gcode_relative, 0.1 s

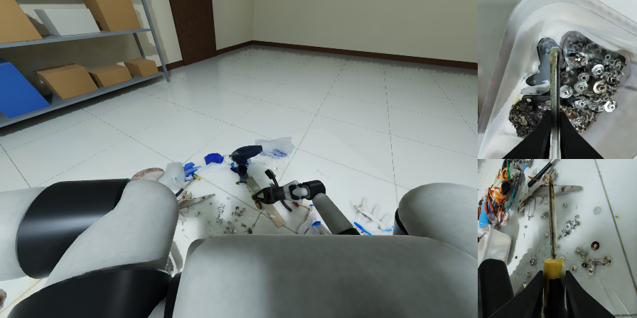R 419 -12 149, 12 87 -47, 56 -45 -70, 19. L 174 412 106, 1 -8 -100, -45 -89 7, 8. Base. Camera 64 60 759, 70 0 -71, 1 -100 0

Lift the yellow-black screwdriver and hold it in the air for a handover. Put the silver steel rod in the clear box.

T1 G91 G1 X0.0 Y3.0 Z4.6 A2.7 B0.9 C-0.6 S0.0
T2 G91 G1 X4.1 Y-1.0 Z-9.6 A-0.2 B-0.6 C0.1 S0.0
